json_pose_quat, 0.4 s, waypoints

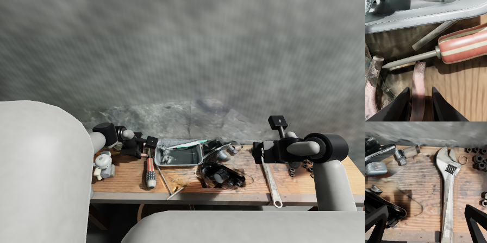R 418 -222 155, 53 3 -85, 3 -100 -1, 89. L 507 253 18, 6 -19 -98, -99 12 -8, 26. Base. Camera 64 60 671, 70 1 -71, 0 -100 -1
{"right": {"position": [0.418, -0.222, 0.155], "rotation": [0.009, -0.961, -0.015, -0.274], "gripper": 0.089}, "left": {"position": [0.507, 0.253, 0.018], "rotation": [0.040, 0.656, -0.748, 0.091], "gripper": 0.026}, "base": [0.000, 0.000, 0.000]}

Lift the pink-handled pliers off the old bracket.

{"left": {"position": [0.508, 0.254, 0.016], "rotation": [0.038, 0.659, -0.746, 0.091], "gripper": 0.000}}
